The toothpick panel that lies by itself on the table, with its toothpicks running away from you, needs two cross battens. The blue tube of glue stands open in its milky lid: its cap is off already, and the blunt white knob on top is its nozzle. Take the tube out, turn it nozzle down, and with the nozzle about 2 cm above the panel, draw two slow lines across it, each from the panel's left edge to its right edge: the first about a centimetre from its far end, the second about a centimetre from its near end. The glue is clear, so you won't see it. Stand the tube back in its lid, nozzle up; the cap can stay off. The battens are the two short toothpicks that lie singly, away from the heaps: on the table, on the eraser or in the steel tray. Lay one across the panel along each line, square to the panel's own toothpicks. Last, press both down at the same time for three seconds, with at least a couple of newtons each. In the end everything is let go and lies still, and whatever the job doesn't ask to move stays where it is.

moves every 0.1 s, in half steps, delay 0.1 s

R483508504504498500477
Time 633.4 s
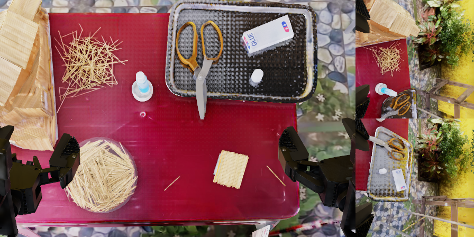C577 R556717303485559579599503516082e583704185 L445718300513560579599499485082e423704182

R467516509506496501477
R427540509508488505480
R402550516514486505488e548472483
R384564512514482505500e538482498
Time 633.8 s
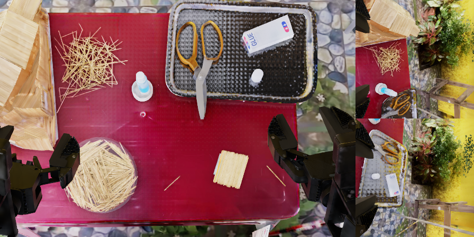C577 R548720307482552583598502520061e586702182 L445718300513560579599499485082e423704182

R386566512512482505500
R384564516513482507500
R387558521516484506500
R388560519516484506500
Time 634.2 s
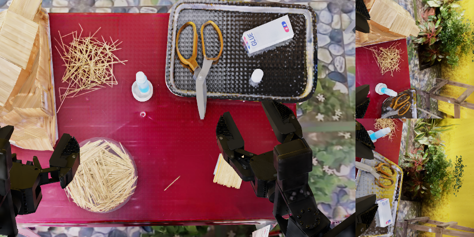C577 R529729311472543586596503529060e590701183 L445718300513560579599499485082e423704182

R387556521516484506500
R389558521516484506500
R389558523516484506500
R397564524516484504500
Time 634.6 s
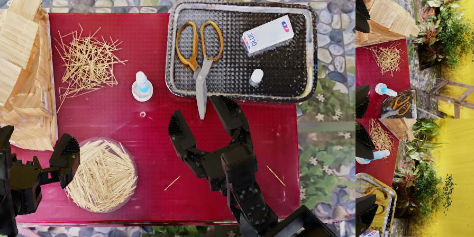C577 R507739316462530587592502540060e582706191 L445718300513560579599499485082e423704182

R403568526518484504500
R435574523516490506500e456516572
R464580520514494505500e462510575
R488564517510498503500
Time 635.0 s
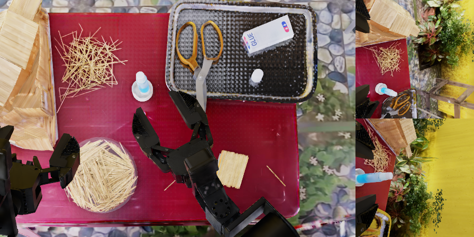C577 R488752321452516586587501549060e570711203 L445718300513560579599499485082e423704182

R493544509
R498520504
R498506502e504498517
Re507498513
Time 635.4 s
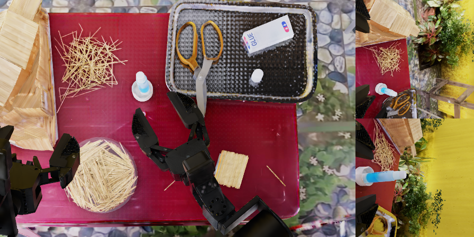C577 R487760322451513586587501549060e566711210 L445718300513560579599499485082e423704182

hold
hold
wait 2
R497504510502500500490
R492508519502500500490
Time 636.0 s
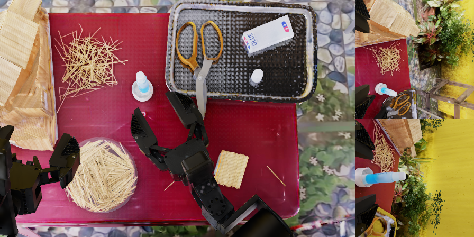C577 R487760323451512586587500549059e566711212 L445718300513560579599499485082e423704182

R478516538500498500491
R473518551e463492571
R477514552e467490571
R478510542
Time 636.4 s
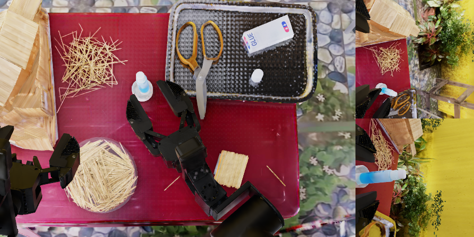C577 R483763330451512586587501550050e561710220 L445718300513560579599499485082e423704182

R479506524
R488504517
R495504508500500500460e498494520
R498500504500500500460e505496515
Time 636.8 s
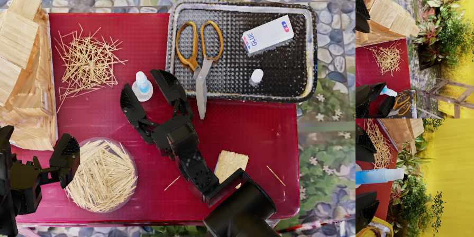C577 R480764335451512586587501550047e556709227 L445718300513560579599499485082e423704182

R498500500502498498465
R500500498500500500483
R498500500500500500493
R498500500500500500494
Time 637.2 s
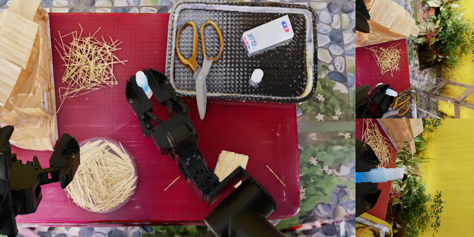C577 R480764336451512586587500550015e556709228 L445718300513560579599499485082e423704182

R500502498500500500494
hold
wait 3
R500484500
R500470500
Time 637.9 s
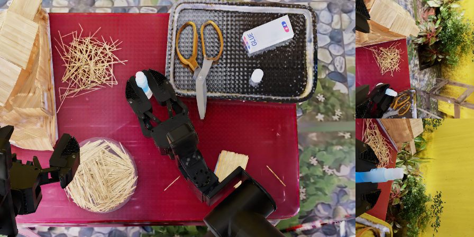C577 R480764336450512586587500550015e558709228 L445718300513560579599499485082e423704182

R500428500505500492490
R498398498510498483490
R505394486524492460490e603482511
R519414474535488437490e604472521
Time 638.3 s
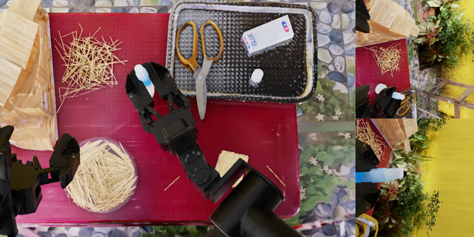C577 R482754336452514587587492549015e567709225 L445718300513560579599499485082e423704182

R530448467543482418490
R528464465545480410490
R538484462546482406490
R539486458546482406490
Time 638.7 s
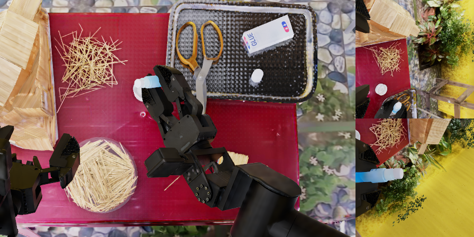C577 R490743330453518586553428544015e587702231 L445718300513560579599499485082e423704182

R541494456546482404490
R541496456546480404490
R545504454544480404490
R547510457542480404490
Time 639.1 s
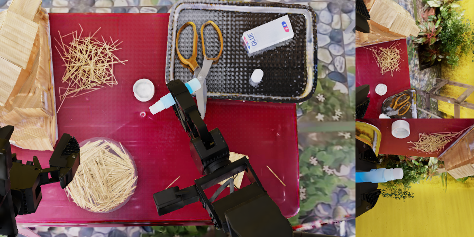C577 R499742322455520587486402516015e594694239 L445718300513560579599499485082e423704182

R549520457540478404490
R552526459542476402490e509456551
R554530459542474400490e516456538
R562534462543476396490
